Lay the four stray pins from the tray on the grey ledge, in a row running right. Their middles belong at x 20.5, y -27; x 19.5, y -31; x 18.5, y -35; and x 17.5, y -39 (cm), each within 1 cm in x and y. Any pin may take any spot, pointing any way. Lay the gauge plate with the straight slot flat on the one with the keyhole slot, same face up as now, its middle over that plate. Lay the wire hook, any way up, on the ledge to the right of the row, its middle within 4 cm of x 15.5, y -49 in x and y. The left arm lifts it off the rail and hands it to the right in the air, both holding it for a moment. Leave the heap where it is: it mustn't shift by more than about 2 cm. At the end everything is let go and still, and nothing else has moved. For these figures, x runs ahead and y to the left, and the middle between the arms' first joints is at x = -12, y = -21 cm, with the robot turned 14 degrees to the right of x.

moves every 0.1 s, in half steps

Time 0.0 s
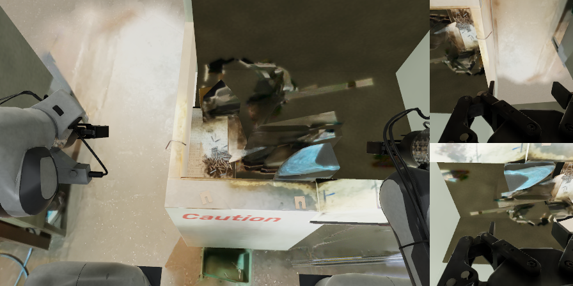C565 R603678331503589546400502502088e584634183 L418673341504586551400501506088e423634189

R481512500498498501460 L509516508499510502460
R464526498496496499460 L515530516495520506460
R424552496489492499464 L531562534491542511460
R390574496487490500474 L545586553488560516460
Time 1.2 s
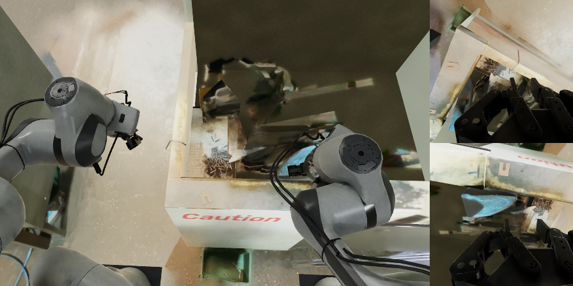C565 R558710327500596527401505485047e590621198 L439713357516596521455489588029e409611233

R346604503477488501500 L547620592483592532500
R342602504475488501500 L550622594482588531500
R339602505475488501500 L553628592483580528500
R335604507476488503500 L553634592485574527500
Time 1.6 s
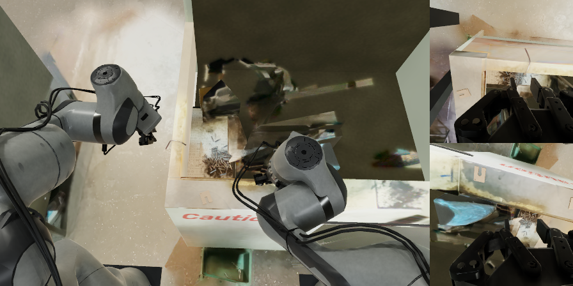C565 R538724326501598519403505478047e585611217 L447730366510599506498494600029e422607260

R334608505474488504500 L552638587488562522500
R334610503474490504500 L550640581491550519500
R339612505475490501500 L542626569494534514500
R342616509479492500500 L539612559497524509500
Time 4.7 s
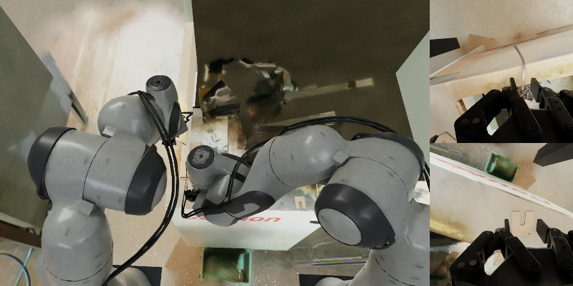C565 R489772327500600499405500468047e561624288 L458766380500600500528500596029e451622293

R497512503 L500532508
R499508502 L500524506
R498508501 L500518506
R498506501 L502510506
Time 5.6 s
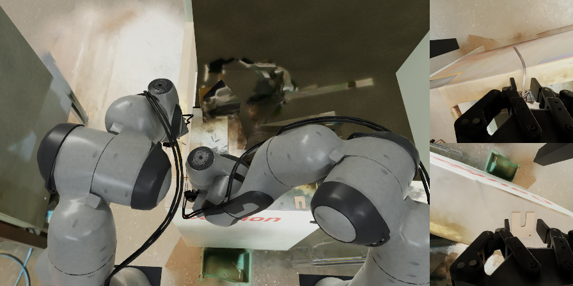C565 R488773327500600500405500468047e560625289 L458770381500600500528500596029e453624296

R500504500
R500504500
R500504500
R500504500
R500504500
R500504500
R500504500
R500504500
R500504500
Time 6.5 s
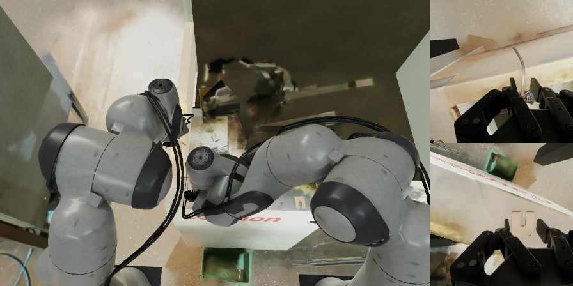C565 R488773327500600500405500468047e560625289 L458770381500600500528500596029e453625296

R500502500500500500460 L499500498500502500471
R500500500500500500460 L499500498500502500470
R499500498500500500460 L499498498500500500473
R500502494498498501465 L499498498500500500483
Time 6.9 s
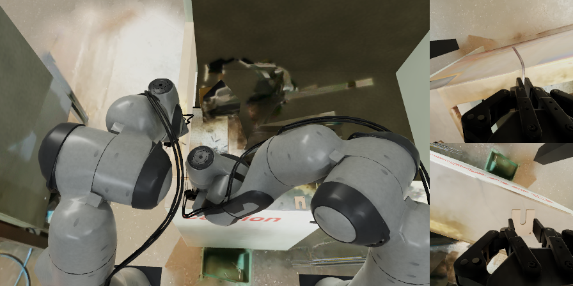C565 R488773328500600500405500468035e560625289 L458770381500600500529500596007e453625296

R500502494498498501465 L499498498500500500492
R500502494498498501465 L499498498500500500495
R502480493 L499490498500500500495
R504458493 L499482498500500500495
R547446490498504501490 L499464498
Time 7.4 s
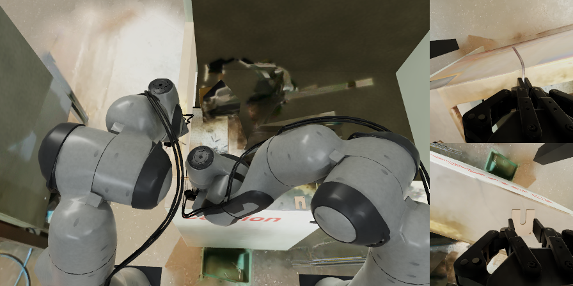C565 R488773328499600500405499468035e561624289 L459770382500600500529500596006e453624296

R591434489498508501490 L499446498
R643438488499512498490 L499424496
R675446484503514497490 L495408491
R689456476503516497490 L493402485
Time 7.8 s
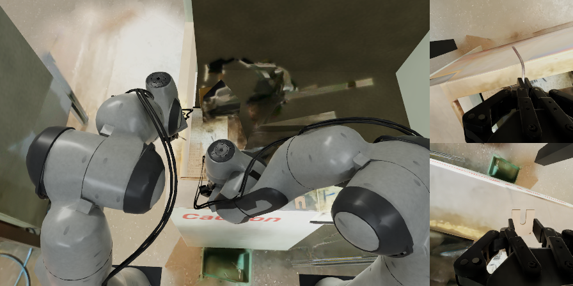C565 R504769329499600498403498475035e568619283 L459762384501600502530498595006e450621293

R692464471503516497490 L495402483494496502495
R691466469503516497490 L496416480494496502495
R689468469506516498490 L495428478495496504495
R688470472506516498490 L496446480495496504495
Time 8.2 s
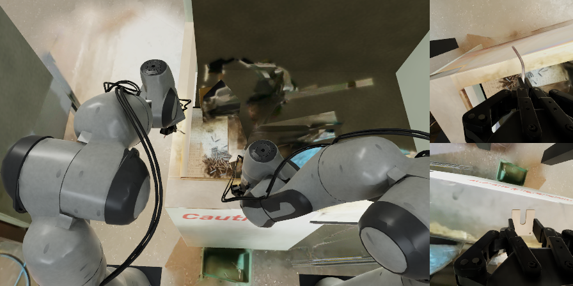C565 R529767327498600497401497485035e576613274 L459751384502600502531498595006e445617287

R688472472505516496490 L496460480495496506495
R689474474507516496490 L494474481495496506495
R685476475507516496490 L494482481495496506495
R664482475505514496490 L494488481495494506495
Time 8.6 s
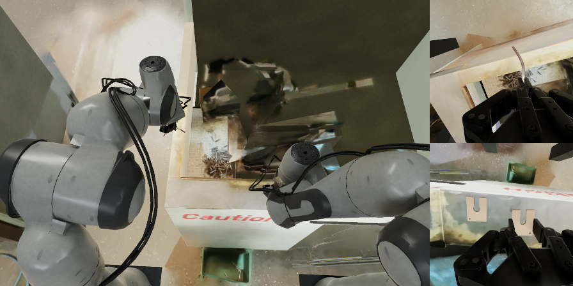C565 R555766325498600498400498495035e580609265 L459748384502600502531498595006e444615285

R645488476505512496490 L492490481495494506495
R602504479503508497490 L492490481495496506495
R569518479 L492490481495496506495
R540518481 L495490485
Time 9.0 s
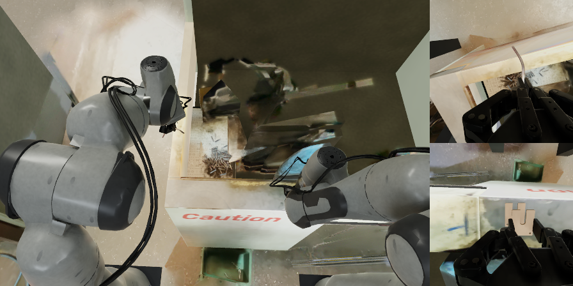C565 R569768324499600499400499499035e583609264 L459747382500600500530500596006e444615285

R522518483 L496492489
R512516486 L498496492
R509514489 L498500494
R510508491
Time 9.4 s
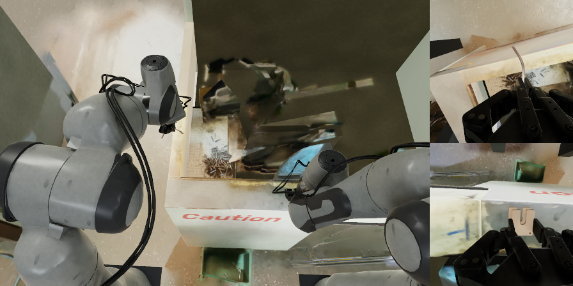C565 R570771323499600499400499498035e584609268 L458746381500600500529500596006e444615284

R512502492
R510498493
R511496495
R511494495
R511494495
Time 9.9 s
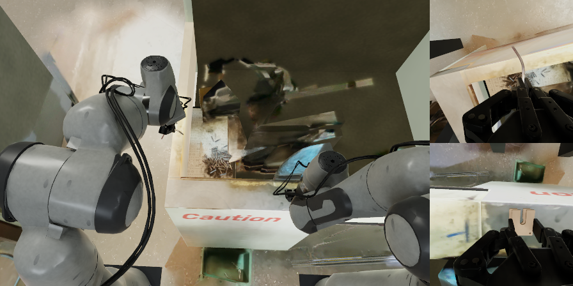C565 R570771323499600499400499499035e585610269 L458747381500600499529501596006e444615284

R511494495
R506494494
R504494493
R500494494
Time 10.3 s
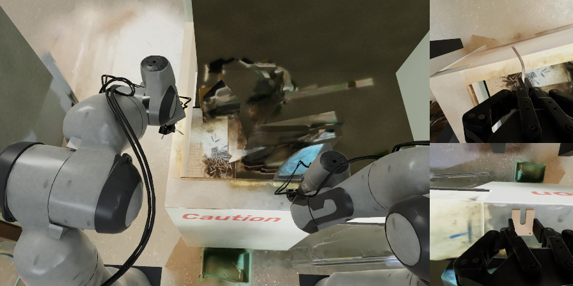C565 R571771323499600499400499500035e585610268 L458747381500600499529501596006e444615284

R501494496
R501496498
hold
hold
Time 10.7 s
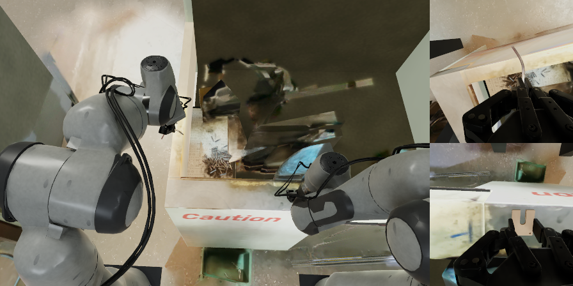C565 R571771322500600500400500499035e585609267 L458747381500600499529501596006e444615284

hold
hold
hold
R500500500500500500514 L518496499494488495495
R500500500500500500511 L538494493487478491495
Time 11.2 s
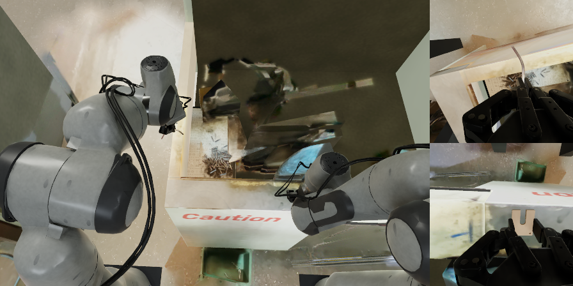C565 R571771322500600500400500499038e585609267 L459746381500600499527501596006e444615284

R500500500500500500511 L574488482472454483495
R500500500500500500505 L605482474458436479495
R498482501 L622482475451422475495
R498464501 L626486480446416475495
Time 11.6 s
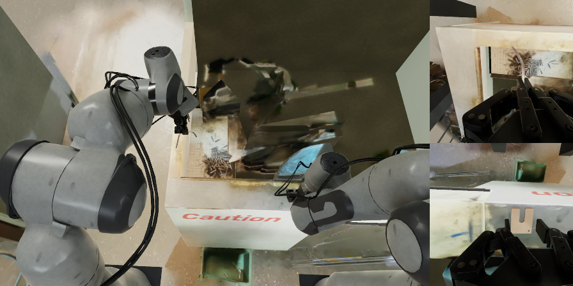C565 R571770323499600500400499500046e584609265 L473742375514598484496517599006e445616285

R488428508502492506500 L625492485444414473495
R479394515501484510500 L621494486442412474495
R446384535506462525500 L621492486441412472495
R414384555510444539500 L623488485441412472495
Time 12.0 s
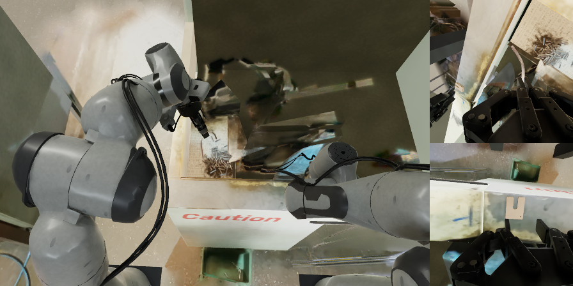C565 R568758326493600501401493490046e582607252 L491740371538588471459544580006e448619289

R390402571512430553500 L625484485441414472495
R378422579512420559500 L625480485443416471495
R374438587510416562500 L613482486450426473495
R372446594511414564500 L600484484455434476495
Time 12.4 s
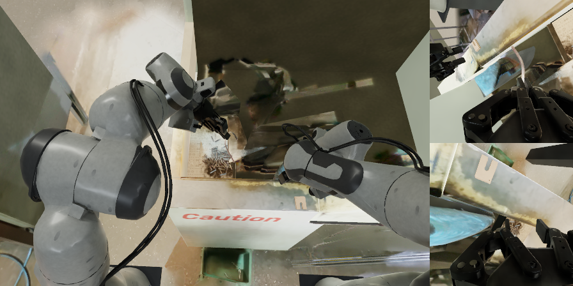C565 R552744335466594500417470453046e585606249 L509738368561573470441567544006e449620291

R372464595510420560500 L573488486465450481495
R371478598511428555500 L554492492474460485495
R381506584507446542500 L531494499484474490495
R388524572505460530500 L516496504492484494495
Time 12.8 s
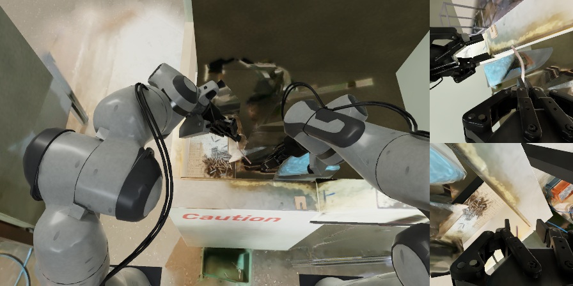C565 R536738346446583489446456428046e584608262 L516737366570566473439575525006e450620291

R408536553502474520500 L508494506496488495495
R421538541502484514500 L507494508499490496495
R434534531501490510500 L506494506499492496495
R443528526500494508500 L506494505499494496495
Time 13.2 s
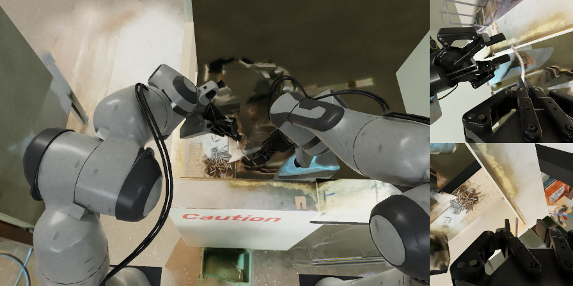C565 R527743349443581485454453424046e580611272 L517737366571566474438575523006e450620291

R459520523502496506500 L505494503499494496495
R471514521502498506500 L502496501
R479510521504500505500
R482508518504500505500
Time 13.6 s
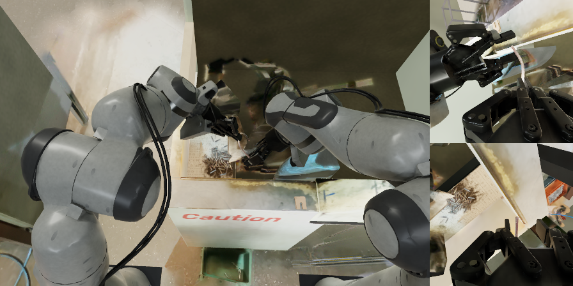C565 R525744350443580484455453424046e579612274 L517737367572564475439576521006e449620291

R482508518504500505500
R482508518504498505500
R486508515
R491508511
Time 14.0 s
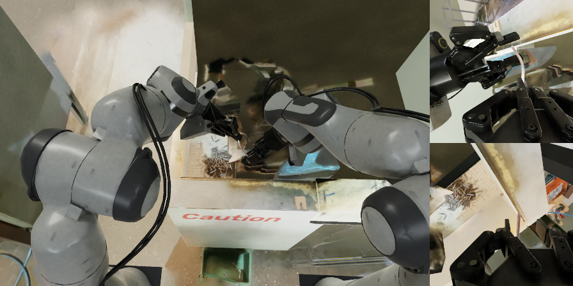C565 R523744351441579484457453423046e579613276 L517736367572564475439576521006e449620291

R496506507
R501502504
R502498501
R504496501
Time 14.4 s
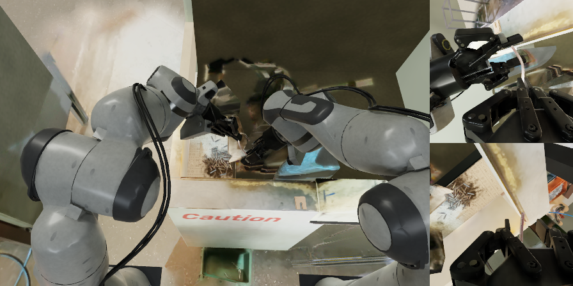C565 R522745352441579484457453423046e578614277 L517736367572564475439576521006e449620291

R504496499
R501496498
R501498496
R501498496
R501498496
R501498498
R501498498
R501496498500502500460
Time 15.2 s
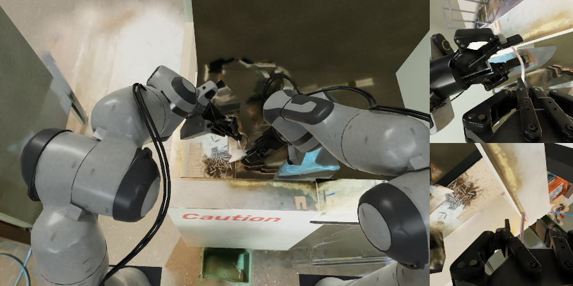C565 R522745353441579485457453423044e578614277 L517736367572564475439576521005e449620291

R501496498500502500460
R501496498500502500460
R503498497500500500468
R503498495499500498478
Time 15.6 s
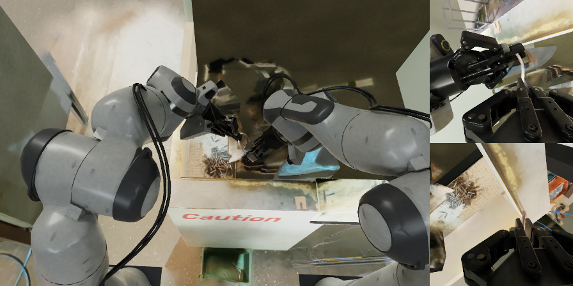C565 R522745353441579485457453423008e578613277 L517736367572564475439576521005e449620291

R503500495499500498489
R500500492498500501495
R500500492498500501495
R500500494498500501495
R498500494
R498498494
R499498496
R499498496 L499500504
R499498496 L499500504
R499498496 L499500504
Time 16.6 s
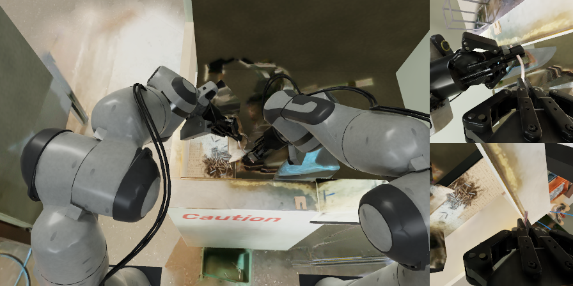C565 R523745353441579485456453423005e578613277 L517737366572564475439577521005e449620291

R499498496 L499498504500500500514
R499498496 L499498504500500500513
R499498496 L499498504500500500512
hold
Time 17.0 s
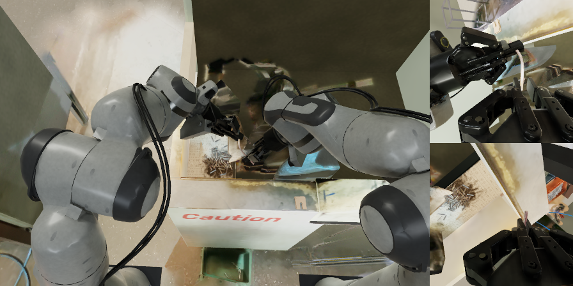C565 R523745351441579484457452423005e578613276 L517736367572565476439576521018e449620291

R499498509 L482486503
R499500509 L467472508
R511504496499504490495 L440484531510516514500
R524508482497510482495 L420498547520530525500
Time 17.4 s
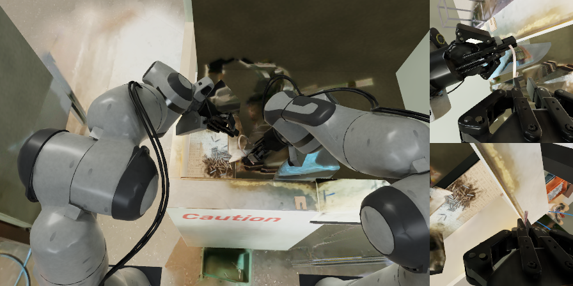C565 R523745351441579484455452425005e578613275 L512735371569568477437573525018e449620291

R553516455495518462495 L432544558533546540500
R576522433494526445495 L451588567542556550500
R591524414492530433495 L472630571548562554500
R597520406493534429495 L485654576551566558500
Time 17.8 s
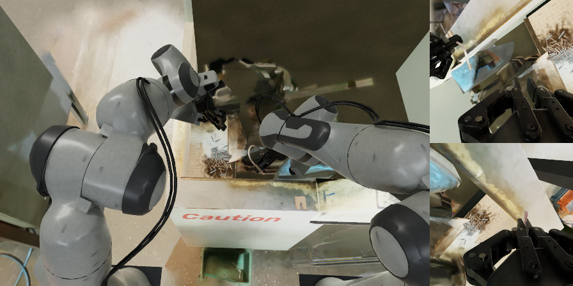C565 R533749341463591483435461434005e579610268 L502745381544587480431548555018e453624295

R600520403493536429495 L496668575547562552500
R600524404495536428495 L496670575542558550500
R595544413497534434495 L497674572536548541500
R587564421496532439495 L496674570529542535500
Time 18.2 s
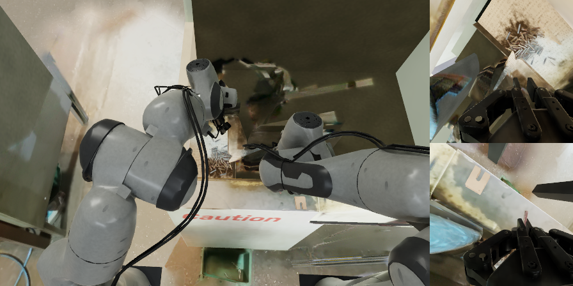C565 R548753326495598481415486449005e581608260 L502768391518598493440517578018e465636302

R564582443497524455495 L501678566523534527500
R546592465499518469495 L507682563517528520500
R524586489501510483495 L513680557510520514500
R511580501500504492495 L519680555504516507500
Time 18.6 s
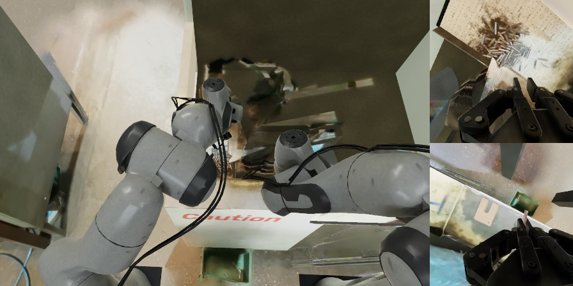C565 R555764318510597479409500458005e579609264 L502794398507600500447504585018e473654310

R501562510 L522660550503512503500
R498550513 L518642547502508499500
R497534518 L516608539502506499500
R496522520 L516580533
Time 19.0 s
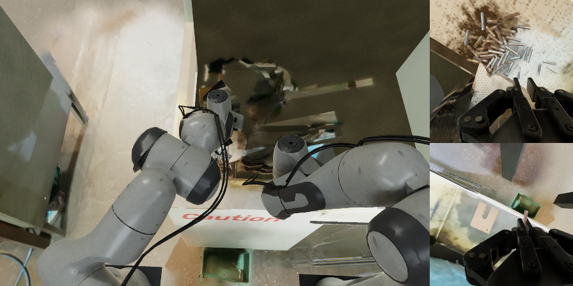C565 R556769317511597478409501459005e578611270 L503813402505600500449502586018e475672316

R496516520 L516548524
R496514520 L513524517
R495514518 L509512510
R495514518 L506508505
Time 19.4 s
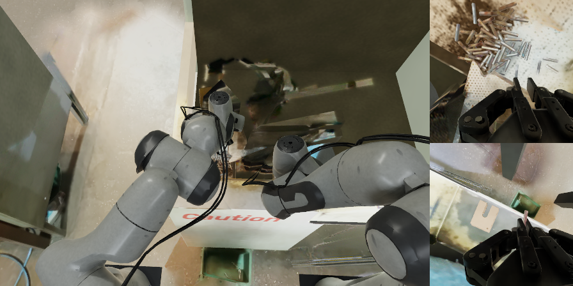C565 R556770318511597479409501458005e577611270 L505817405506600502450501586018e475678317

R496512516 L504508499
R497510509 L501508498
R497506505 L501508496
L501506496
